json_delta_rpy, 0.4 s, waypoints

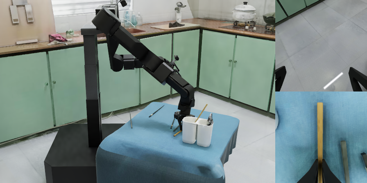R 545 -353 14, -16 -18 -97, -78 63 1, 6. L 604 268 160, 82 9 -56, 0 -99 -15, 99. Base. Camera 261 -2027 856, 2 94 -34, 100 -2 0

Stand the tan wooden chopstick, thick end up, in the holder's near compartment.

{"right": {"position": {"x": -6.4, "y": 3.7, "z": 16.4}, "rotation": {"roll": 0.4, "pitch": 0.8, "yaw": 0.0}, "grip": 0.00}, "left": {"position": {"x": 0.0, "y": 0.0, "z": -0.1}}}
